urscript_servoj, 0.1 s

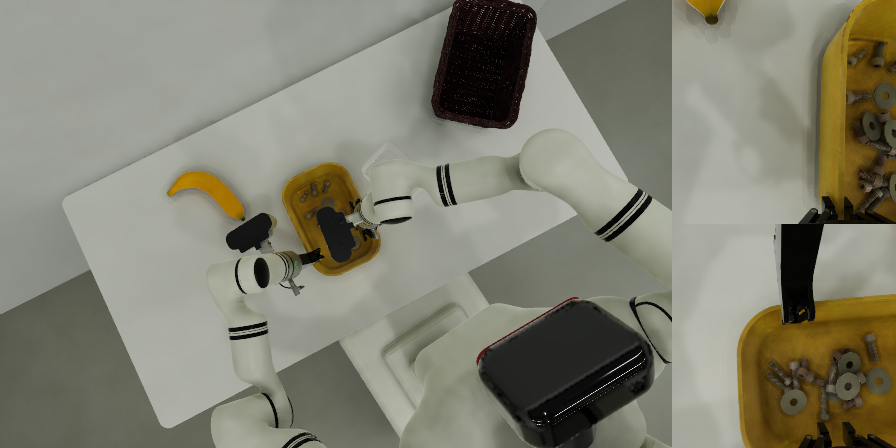R joints 93 110 -158 -50 92 59 -15, 334 30 70, 5 11 -99, 98 -18 3, 17. L joints -36 -104 103 67 -56 -86 -20, 318 159 49, -7 -29 -96, -8 -95 29, 9. Camera 273 122 1007, 9 -5 -99, -53 -85 0
servoj([1.6160, 1.9194, -2.7554, -0.8786, 1.6002, 1.0336, -0.2608]) # right
rq_move(183) # right
servoj([-0.6216, -1.8096, 1.7988, 1.1668, -0.9777, -1.4975, -0.3407]) # left
rq_move(217) # left

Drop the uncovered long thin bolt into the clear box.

servoj([1.5957, 2.0236, -2.7650, -0.7221, 1.5989, 1.0041, -0.3419]) # right
rq_move(180) # right
rq_move(234) # left
